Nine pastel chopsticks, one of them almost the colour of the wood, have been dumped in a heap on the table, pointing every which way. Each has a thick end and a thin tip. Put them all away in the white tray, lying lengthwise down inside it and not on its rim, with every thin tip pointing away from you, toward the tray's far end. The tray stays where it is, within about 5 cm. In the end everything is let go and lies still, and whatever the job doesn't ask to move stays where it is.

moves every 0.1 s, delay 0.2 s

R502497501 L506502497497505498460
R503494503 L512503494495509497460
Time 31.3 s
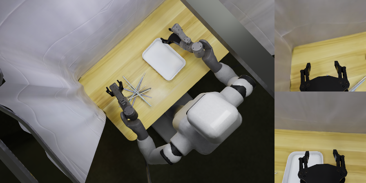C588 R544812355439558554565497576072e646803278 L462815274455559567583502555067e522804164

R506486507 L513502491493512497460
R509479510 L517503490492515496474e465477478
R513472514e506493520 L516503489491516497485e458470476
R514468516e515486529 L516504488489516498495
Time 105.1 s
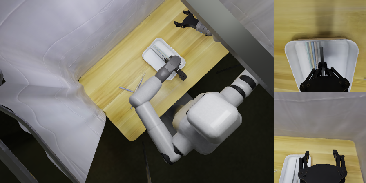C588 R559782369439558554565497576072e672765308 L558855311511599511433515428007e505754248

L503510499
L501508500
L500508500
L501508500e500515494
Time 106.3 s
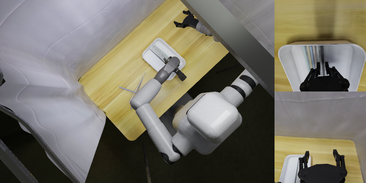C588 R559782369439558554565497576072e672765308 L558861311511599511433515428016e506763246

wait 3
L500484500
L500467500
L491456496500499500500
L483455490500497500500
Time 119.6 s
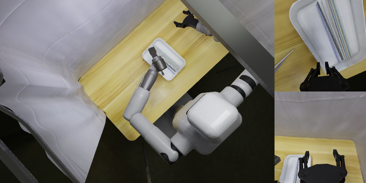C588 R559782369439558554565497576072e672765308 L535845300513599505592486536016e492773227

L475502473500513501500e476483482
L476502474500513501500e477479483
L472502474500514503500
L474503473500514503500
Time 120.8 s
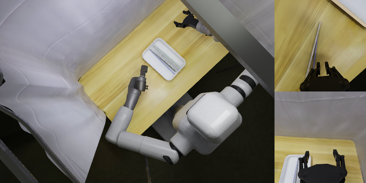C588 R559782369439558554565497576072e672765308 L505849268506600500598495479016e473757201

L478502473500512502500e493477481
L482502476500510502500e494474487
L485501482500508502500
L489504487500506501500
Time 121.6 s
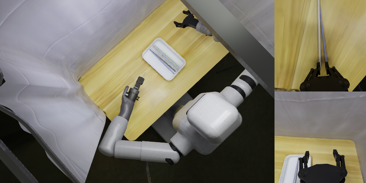C588 R559782369439558554565497576072e672765308 L493853255502600501591498458016e469743194

L495505495
L498505495500502500500
L497505496500502500500e500493504
L497504496e500493504
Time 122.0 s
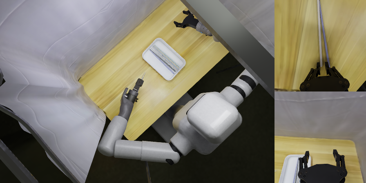C588 R559782369439558554565497576072e672765308 L491854253501600501589500455016e469740195

L498501498
hold
hold
hold
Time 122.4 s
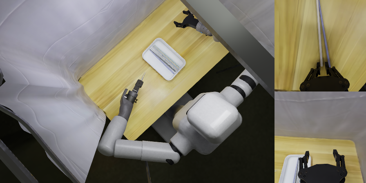C588 R559782369439558554565497576072e672765308 L491855252500600501589500454016e469739196

L499509501
L498519502
L499520499
L500514498
L500509499
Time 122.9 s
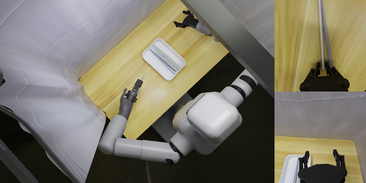C588 R559782369439558554565497576072e672765308 L490860253500600501589500454016e469741198

L500507499
L500505499
L500504500
L500504500500501500494
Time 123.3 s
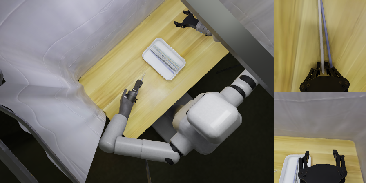C588 R559782369439558554565497576072e672765308 L490863253501600501589500454016e469743199

L500503500500501500494
L501502499500500500486e500505497
L501502499500500500489e500505497
L501501499500500500493
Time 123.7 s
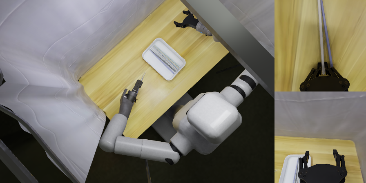C588 R559782369439558554565497576072e672765308 L490864253500600501589500454008e470744199

L501501499500500500493
L501494499500500500493
L501486499
L500473501
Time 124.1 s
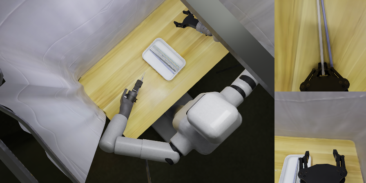C588 R559782369439558554565497576072e672765308 L490864252500600501589500454007e469743198

L500464502
L499459503500500500493
L499457503
L499473504
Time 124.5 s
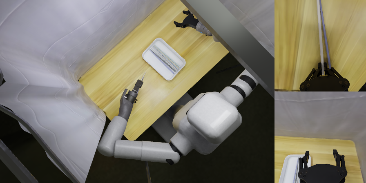C588 R559782369439558554565497576072e672765308 L490851252501600500589499454007e469738194

L499490503
hold
hold
hold
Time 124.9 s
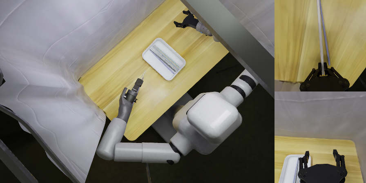C588 R559782369439558554565497576072e672765308 L490845253500600501589500454007e469735192

L509499506501496499493
L517499512502492498493
L526500518505488496493
L530500521506486496493e501509509
L520500514504491497493e501498511
L518499515504492498493
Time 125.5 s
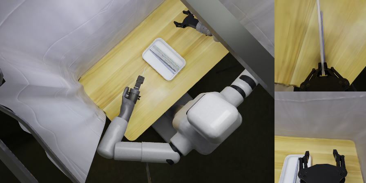C588 R559782369439558554565497576072e672765308 L500844260505600507596497471007e469739194

L523499519505486498493
L521500515504491498493
L521500514503491498493
L526500519503486498493
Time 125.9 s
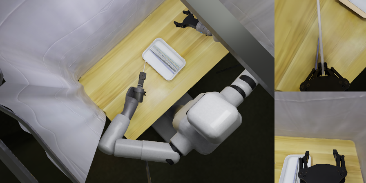C588 R559782369439558554565497576072e672765308 L507844265506599513599496483007e469740198

L523500516502490498493
L523500516500491498493
L526500520499486498493
L523499518499489498493
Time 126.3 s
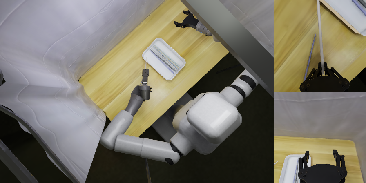C588 R559782369439558554565497576072e672765308 L518844272506599515600493504007e471743206

L523500517499490498493
L525500521499486498493e511524520
L523500518499489498493e510527514
L526500517499489497493
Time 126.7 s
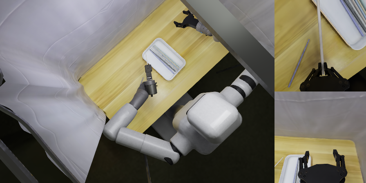C588 R559782369439558554565497576072e672765308 L526844279506599515598491520007e474747214

L528500520499486497493
L524499518499489497493e514529512
L524500517498488497493
L528500520498485497493
